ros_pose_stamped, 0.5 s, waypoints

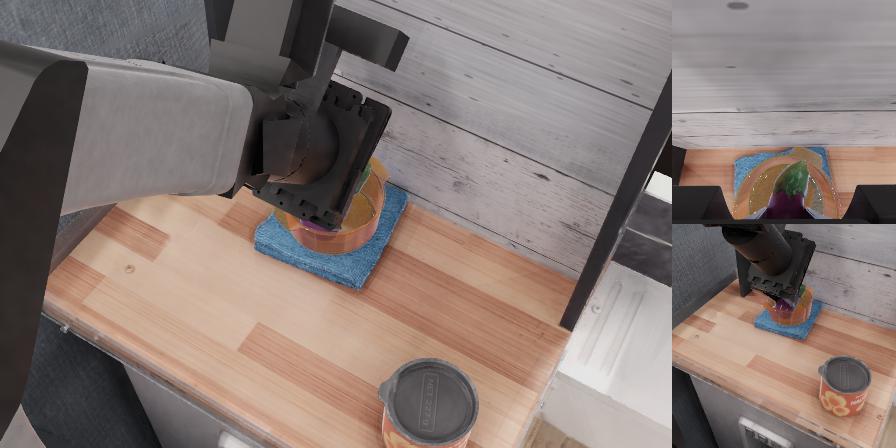R 360 57 45, 65 -1 -76, 0 -100 1, 29. Camera 10 -169 600, 49 30 -81, 52 -85 0
pose: {position: {x: 0.3600, y: 0.0569, z: 0.0454}, orientation: {x: 0.938, y: 0.000, z: 0.348, w: 0.005}}
gripper: {position: 0.0294}

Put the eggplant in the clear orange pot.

pose: {position: {x: 0.3626, y: 0.0579, z: 0.0440}, orientation: {x: 0.934, y: -0.002, z: 0.357, w: 0.001}}
gripper: {position: 0.0000}
